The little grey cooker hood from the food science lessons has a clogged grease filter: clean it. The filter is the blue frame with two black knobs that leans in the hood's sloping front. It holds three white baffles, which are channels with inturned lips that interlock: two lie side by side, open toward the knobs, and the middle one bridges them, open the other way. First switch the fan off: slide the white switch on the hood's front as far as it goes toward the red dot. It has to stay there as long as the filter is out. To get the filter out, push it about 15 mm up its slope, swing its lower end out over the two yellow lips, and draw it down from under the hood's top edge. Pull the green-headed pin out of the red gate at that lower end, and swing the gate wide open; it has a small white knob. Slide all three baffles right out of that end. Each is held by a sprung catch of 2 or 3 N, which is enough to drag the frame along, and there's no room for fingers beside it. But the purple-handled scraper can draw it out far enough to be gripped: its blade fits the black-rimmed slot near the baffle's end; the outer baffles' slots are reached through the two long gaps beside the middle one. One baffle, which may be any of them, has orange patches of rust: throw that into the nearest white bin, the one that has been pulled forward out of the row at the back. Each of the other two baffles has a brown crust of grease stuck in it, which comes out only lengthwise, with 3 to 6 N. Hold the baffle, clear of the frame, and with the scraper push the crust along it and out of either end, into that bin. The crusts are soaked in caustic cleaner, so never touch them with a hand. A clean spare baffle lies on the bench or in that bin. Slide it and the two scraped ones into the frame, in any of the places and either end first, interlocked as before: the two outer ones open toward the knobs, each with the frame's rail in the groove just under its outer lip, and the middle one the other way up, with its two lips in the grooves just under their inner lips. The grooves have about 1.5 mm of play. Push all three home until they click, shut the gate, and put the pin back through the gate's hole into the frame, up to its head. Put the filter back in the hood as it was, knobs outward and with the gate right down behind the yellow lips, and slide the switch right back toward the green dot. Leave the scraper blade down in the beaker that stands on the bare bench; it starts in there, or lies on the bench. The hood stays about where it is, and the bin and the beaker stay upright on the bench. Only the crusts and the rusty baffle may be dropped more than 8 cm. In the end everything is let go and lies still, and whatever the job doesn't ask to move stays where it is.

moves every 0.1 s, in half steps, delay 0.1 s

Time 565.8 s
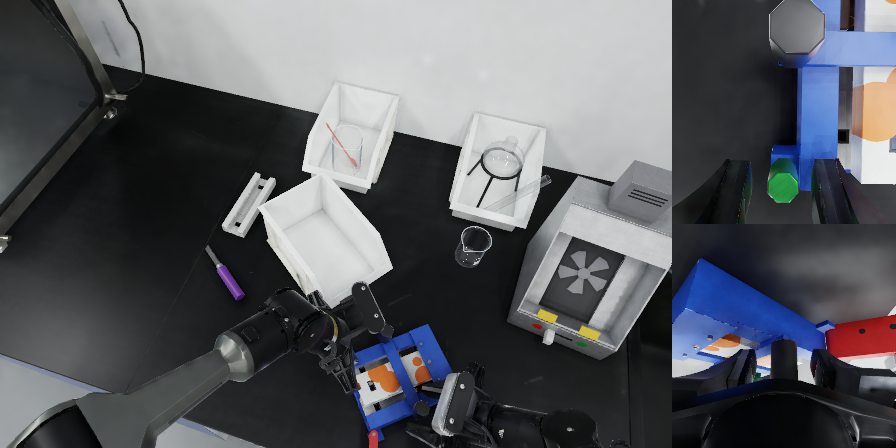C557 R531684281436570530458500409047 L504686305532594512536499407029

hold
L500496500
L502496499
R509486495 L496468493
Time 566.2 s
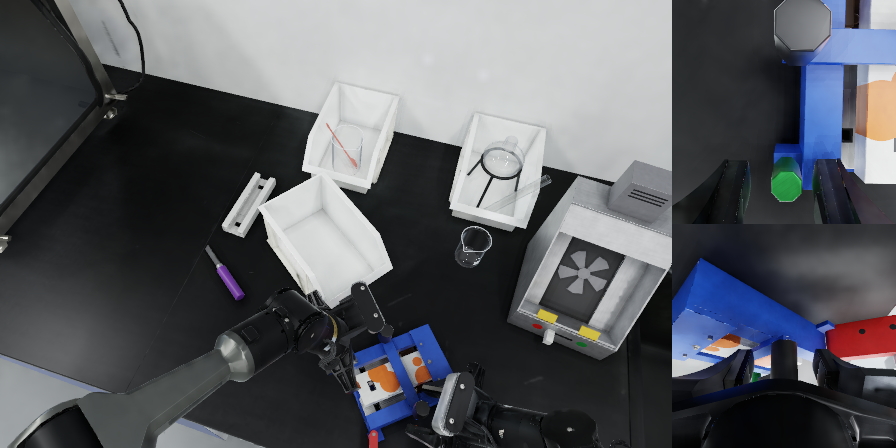C557 R531684281436570530458500409048 L504686306532594512537500407029

R522472491 L488438489500496500500
R527466487 L485426486
R528460484 L466434475497486503511
R528456484 L448452463496478508511
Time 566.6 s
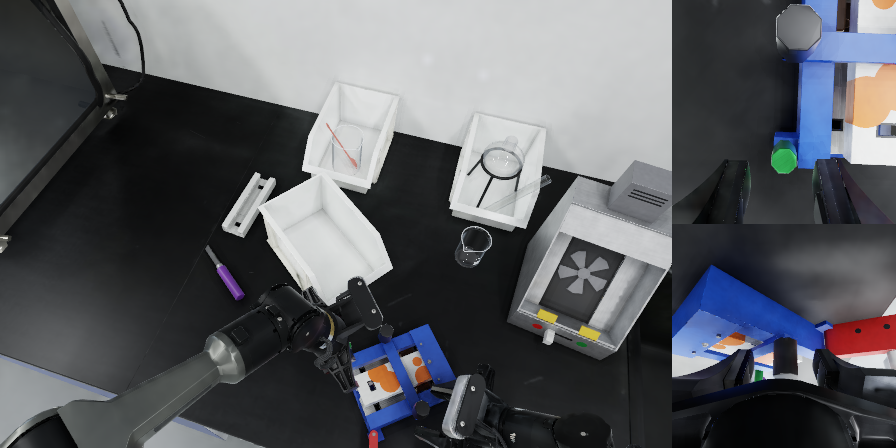C557 R535681280436571530457500410048 L502678304532594514539500408034

R529454486 L432466453495472510506
R518466490 L424476449493470511500
R507480496 L420482451495470510500
R500488500 L421486453495470510500
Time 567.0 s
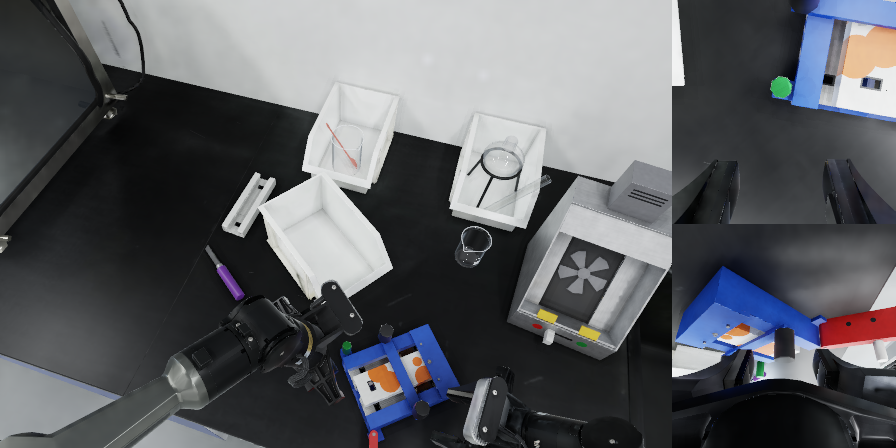C557 R539677278436571530458500409048 L491671297526595517554500416039

R501490502 L420496463496464512500
R501490502 L422504473498460513500
R499490503 L430516494499456515500
R498492501 L437522508501454515500
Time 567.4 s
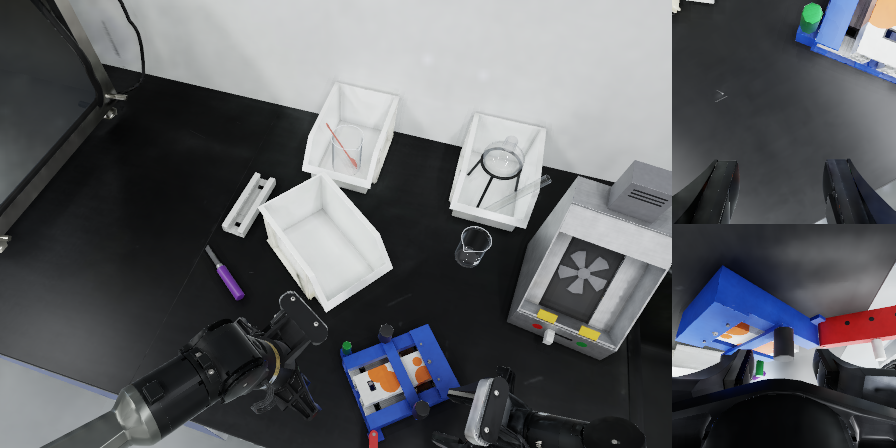C557 R539676278436571530458500409048 L480669292518596521571502429039

R498494501 L448526521501452515500
L451528531503452514500
L456530540505452515500
L458536546505452515500
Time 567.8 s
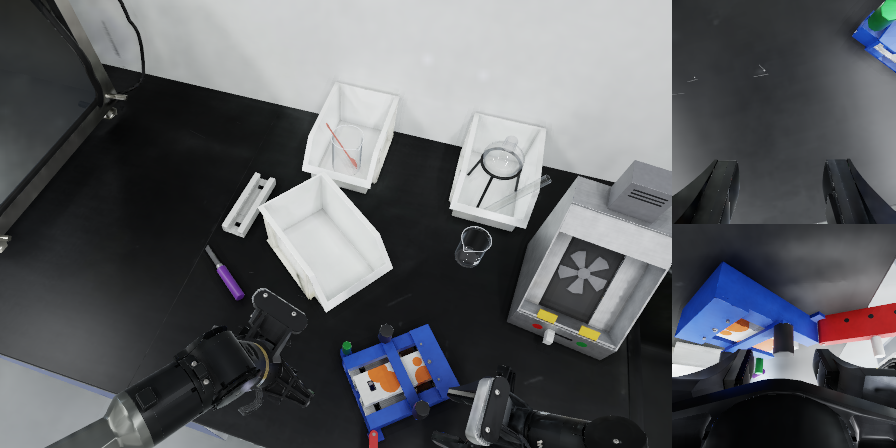C557 R539676278435570530458500409048 L475671295510596528586506450039

L460538551505452515500
L461534555507452515500
L462530557511452513500
L461528555513452513500
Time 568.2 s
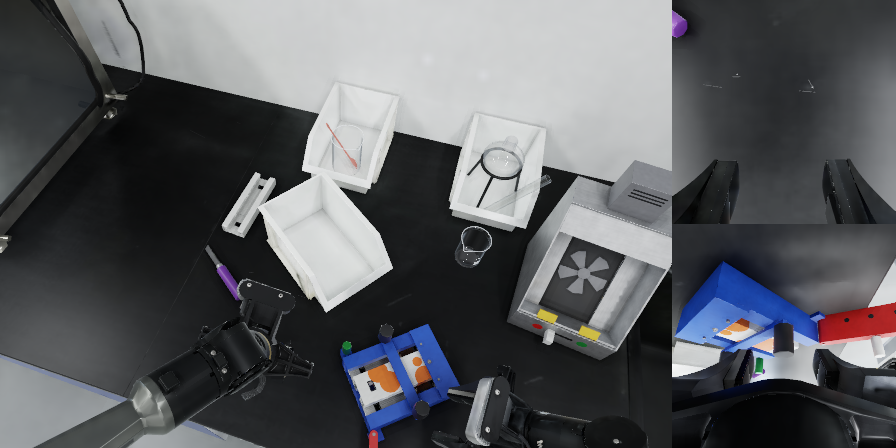C557 R539675278435570530458500409048 L471675302499595532596510475039

L459528556515454512500
L459526556515454512500
L458524558516454509500
L460522558518454509500
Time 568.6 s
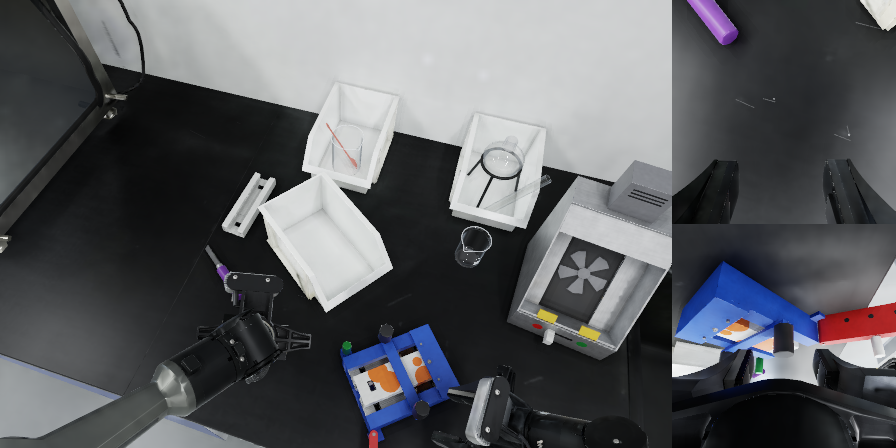C557 R539675278435570530458500409048 L468679308489592537599512498039

L458522558520456510500
L458520558522456510500
L458518558524456509500
L456516559525458506500
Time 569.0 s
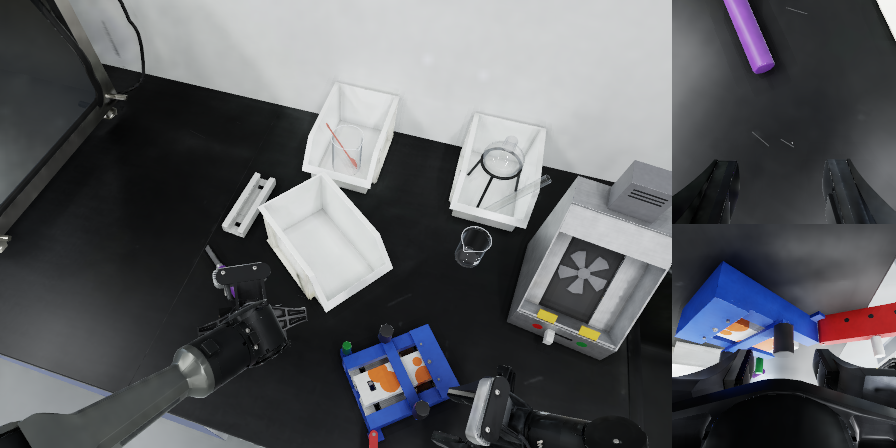C557 R539675278435570530458500409048 L464683317479588542596510527039

L455514555526462508500
L457510548522468510500
L459506541519474513500
L464502531515482514500
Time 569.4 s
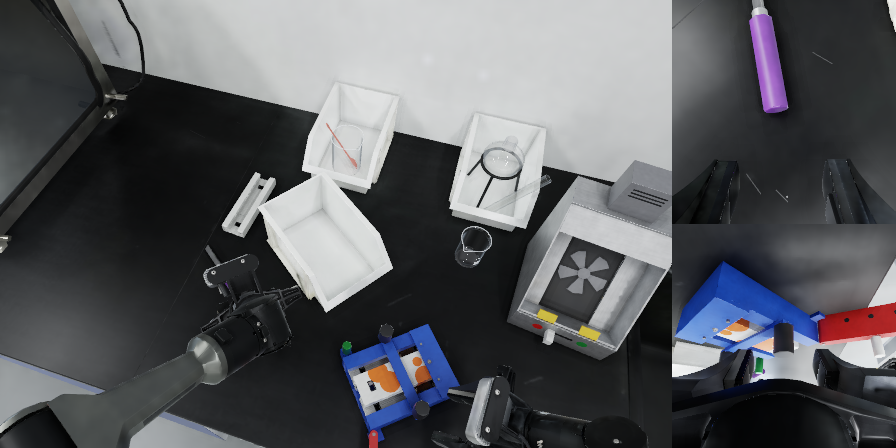C557 R539675278435570530458500409048 L462686323473584547590504544039

L467500528513484513500
L468500525512484511500
L469500527512484511500
L469500527512484511500
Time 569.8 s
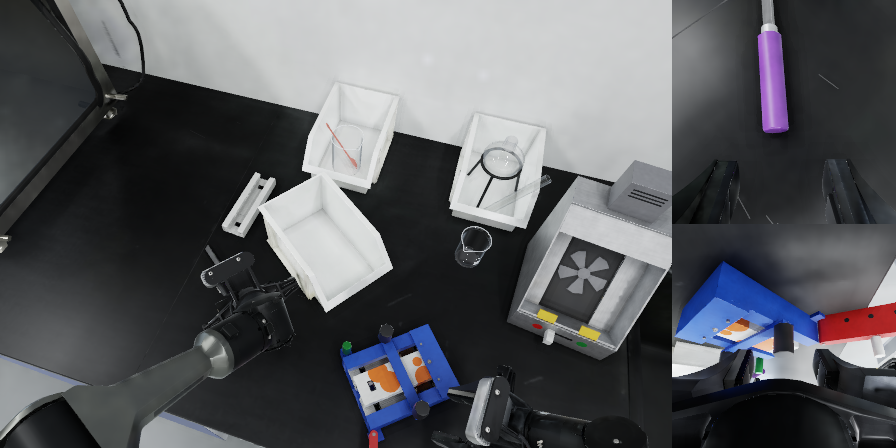C557 R539675278435570530458500409048 L461687327470581549585499553039

L469498527512486511500
L470498523512488511500
L472494518508492512500
L473492513504496513500
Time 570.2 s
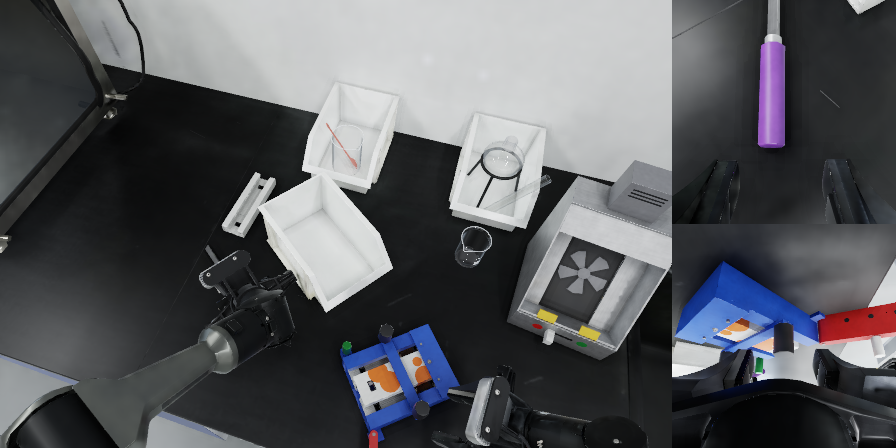C557 R539675278435570530458500409048 L460689329468580551581495558039

L473492509503498516500
L473492509503498516500
L473492509503498516500
L475492506503498514500
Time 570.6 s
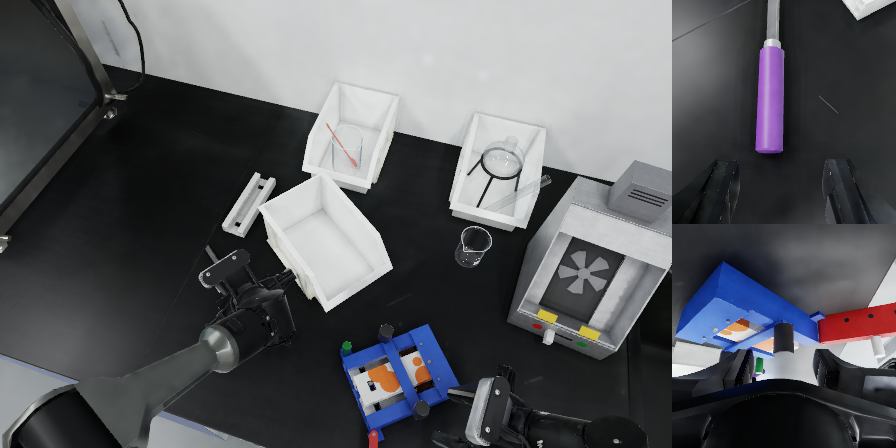C557 R539675278435570530458500409048 L460689330467579552581495558039

L480494503501498510500
L487496500500498506500
L494498500
hold
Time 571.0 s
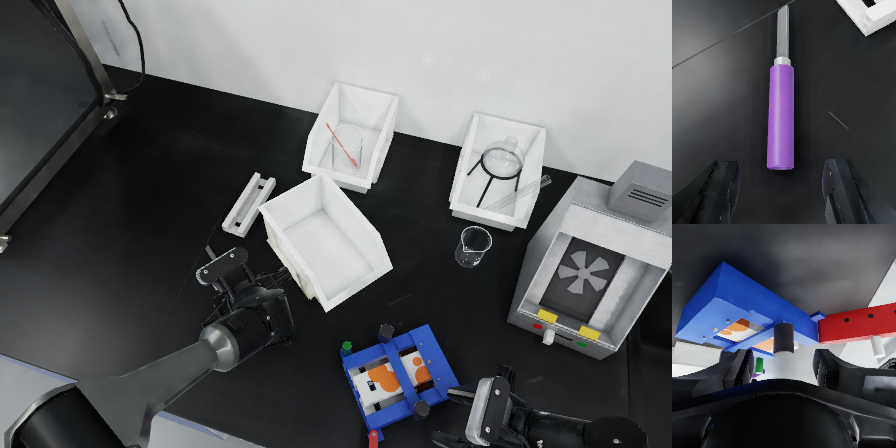C557 R539675278435570530458500409048 L457688331463577552581499559039

hold
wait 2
L493514511
L485526520
L485532524
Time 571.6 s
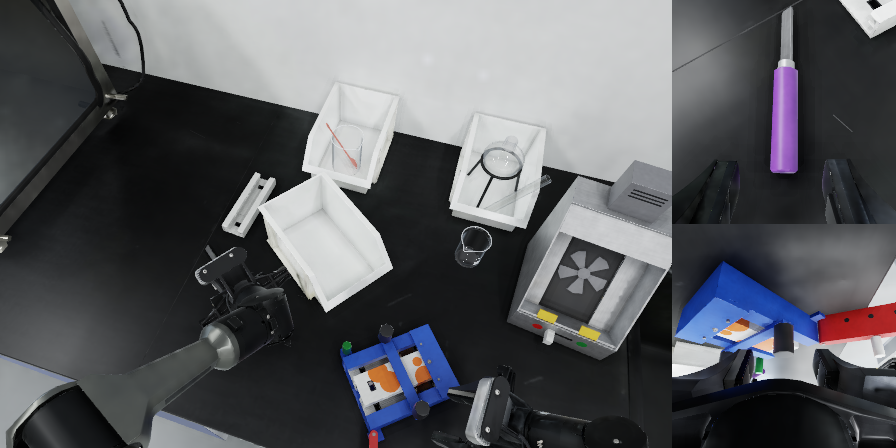C557 R539675278435570530458500409048 L456689331462577552580500560039

L490530522
L496526518
L497522516
L498520513
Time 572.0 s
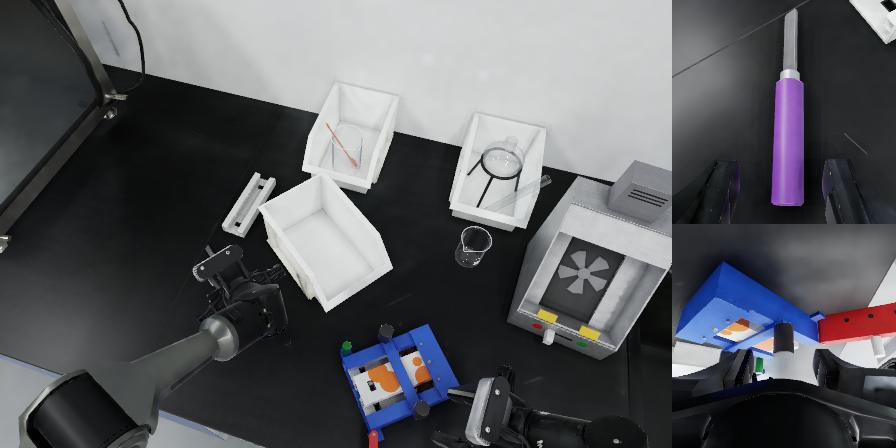C557 R539675278435570530458500409048 L453693335461577551580501560039

L497516511
L499516511
L499514509
L501512508
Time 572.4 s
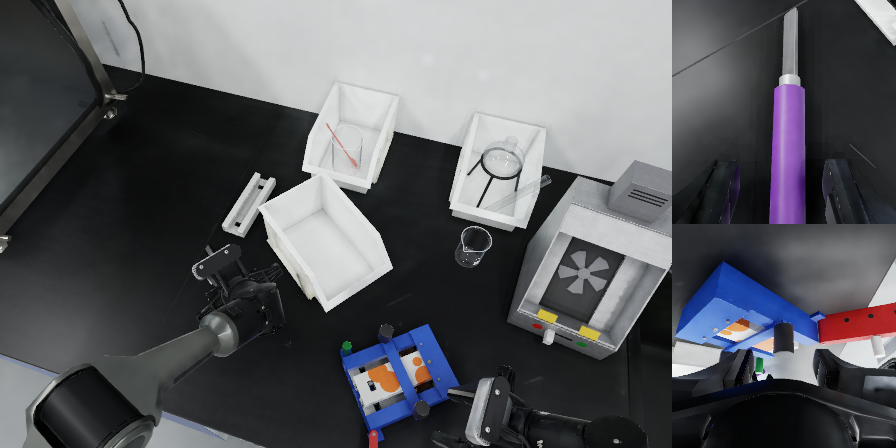C557 R539675278435570530458500409048 L452696337461577551580501560039

L502508506
L503504503
L504502501
L506502500
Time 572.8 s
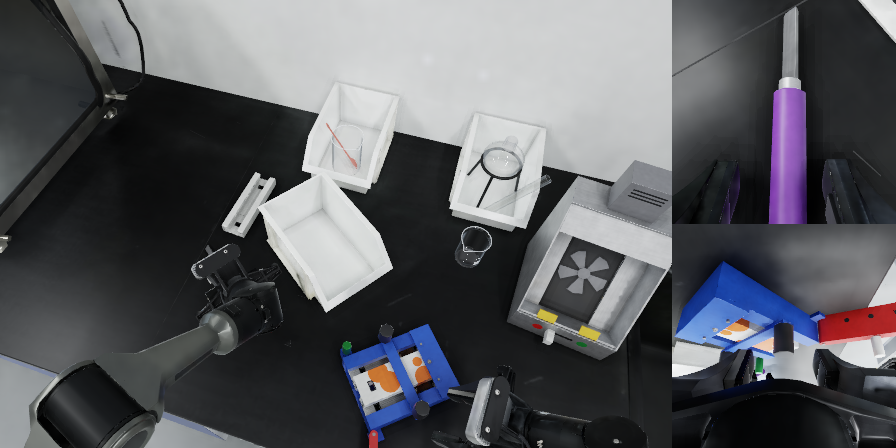C557 R539675278435570530458500409048 L451697337461577551580501559039

L506502500
L506502500
L504502499
hold
hold
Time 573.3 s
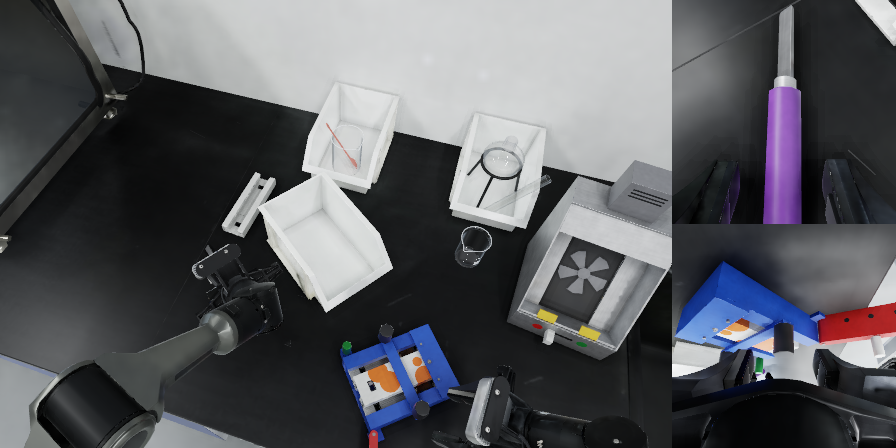C557 R539675278435570530458500409048 L452697337462577552581499559039

hold
hold
R527516506497508486492 L499498498500500500460
R554534510493514473492 L500498500500500500460
